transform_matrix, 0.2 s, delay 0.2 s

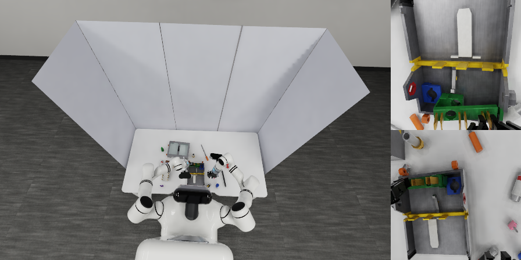R 299 -130 109, -9 18 -98, 0 -98 -18, 18. L 411 43 56, 34 -23 -91, -3 97 -26, 11. Camera -82 -11 1504, 50 2 -87, 6 -100 1
right matrix: 0.996 0.001 -0.095 0.299 0.018 -0.983 0.182 -0.130 -0.093 -0.183 -0.979 0.109; gripper: 0.018
left matrix: -0.939 -0.034 0.343 0.411 -0.119 0.966 -0.230 0.043 -0.324 -0.256 -0.911 0.056; gripper: 0.011

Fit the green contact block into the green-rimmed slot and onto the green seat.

right matrix: 0.995 0.003 -0.095 0.299 0.020 -0.983 0.180 -0.130 -0.093 -0.181 -0.979 0.109
left matrix: -0.933 -0.048 0.356 0.411 -0.132 0.967 -0.217 0.045 -0.334 -0.250 -0.909 0.055; gripper: 0.000
